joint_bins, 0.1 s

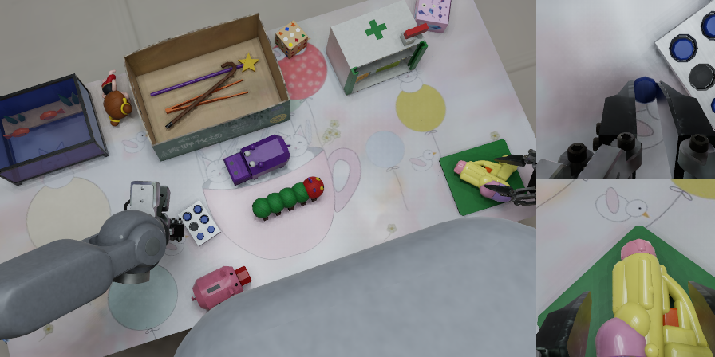R joints -55 19 -54 56 59 46 -26, 223 -479 72, 47 53 -71, 74 -67 -1, 58. L joints 13 -46 78 -96 -96 18 -41, 327 166 59, 24 -9 -97, -34 -94 0, 14. Camera 99 33 1221, 21 -7 -97, -31 -95 0

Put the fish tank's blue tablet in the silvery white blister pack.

128 128 128 128 128 128 128 169 129 126 128 126 127 127 124 0
